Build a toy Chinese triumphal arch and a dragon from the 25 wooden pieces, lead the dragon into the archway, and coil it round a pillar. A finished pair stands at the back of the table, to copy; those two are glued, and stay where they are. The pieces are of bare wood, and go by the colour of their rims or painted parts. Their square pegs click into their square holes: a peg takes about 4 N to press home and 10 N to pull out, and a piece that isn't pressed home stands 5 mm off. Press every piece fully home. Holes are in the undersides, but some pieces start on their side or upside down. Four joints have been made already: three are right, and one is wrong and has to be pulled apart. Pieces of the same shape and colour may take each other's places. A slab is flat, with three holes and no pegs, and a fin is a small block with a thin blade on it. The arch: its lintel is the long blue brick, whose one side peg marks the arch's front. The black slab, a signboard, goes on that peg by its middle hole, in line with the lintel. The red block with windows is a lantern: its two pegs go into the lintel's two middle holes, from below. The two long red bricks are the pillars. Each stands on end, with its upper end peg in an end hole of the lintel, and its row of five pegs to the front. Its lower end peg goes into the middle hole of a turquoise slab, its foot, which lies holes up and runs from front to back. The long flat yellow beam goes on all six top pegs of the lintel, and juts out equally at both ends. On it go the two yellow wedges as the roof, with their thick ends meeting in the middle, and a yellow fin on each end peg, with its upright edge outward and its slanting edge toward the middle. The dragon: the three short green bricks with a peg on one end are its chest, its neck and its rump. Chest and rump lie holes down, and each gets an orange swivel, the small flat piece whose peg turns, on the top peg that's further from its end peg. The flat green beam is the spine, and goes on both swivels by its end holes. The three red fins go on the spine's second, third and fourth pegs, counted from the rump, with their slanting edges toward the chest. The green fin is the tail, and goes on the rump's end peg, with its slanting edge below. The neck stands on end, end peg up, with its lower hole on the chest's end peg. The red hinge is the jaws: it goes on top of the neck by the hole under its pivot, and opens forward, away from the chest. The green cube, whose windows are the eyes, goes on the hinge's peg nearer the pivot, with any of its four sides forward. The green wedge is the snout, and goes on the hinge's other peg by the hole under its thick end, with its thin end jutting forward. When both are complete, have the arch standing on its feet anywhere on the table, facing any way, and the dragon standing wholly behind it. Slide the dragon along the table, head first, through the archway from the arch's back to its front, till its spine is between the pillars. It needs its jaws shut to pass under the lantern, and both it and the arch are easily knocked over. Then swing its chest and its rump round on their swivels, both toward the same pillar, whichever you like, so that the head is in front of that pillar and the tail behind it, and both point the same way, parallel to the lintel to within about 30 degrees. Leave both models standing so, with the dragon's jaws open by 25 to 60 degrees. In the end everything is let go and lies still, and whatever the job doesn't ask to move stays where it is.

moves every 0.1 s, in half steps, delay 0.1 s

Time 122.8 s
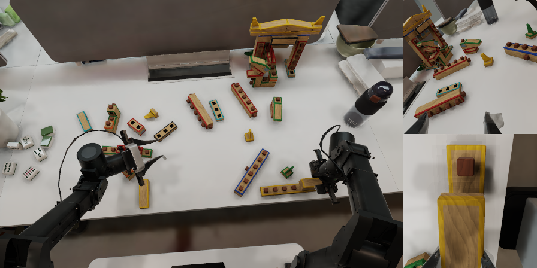C563 R591715315501600500508500400031 L466681334589514544533546418044

R500506496
R498504496
R498504496
R498502496
R498502496
R498502496
R498502496
R498502496
R498502496
R498502496
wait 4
R500502498500502500490
R500506498
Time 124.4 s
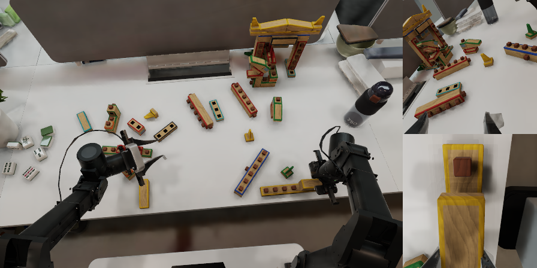C563 R591716315501600499507499400031 L466681334589514544533546418044

R500506500
R502506504
R502508504
R502510504
R502514502
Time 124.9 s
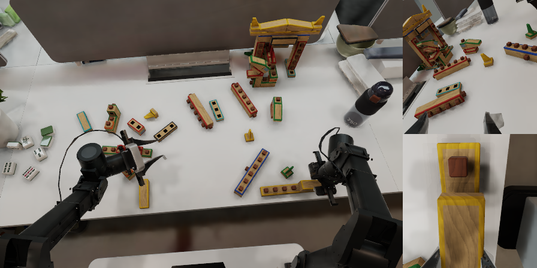C563 R591717314501600499506499400031 L466681334589514544533546418044

R502512502
R502512504
R502512502
R502512502
R502512502
R502512502
R502512502
R502512502
R502512502
R502512502
R502512504
R502512502
R502512502
R502506502
R502500502
R502502502
R502504502
R502506502
R502510502
R500512502
R502514502
R502514502
R502514502
R502514502
R502514502
R502514502
R502514502
R502514502
R502514502
R502514502
R502514502
R504514502
R502514502
R502514502
R502502500
R500488498
R500484498
R500478502
R502488504
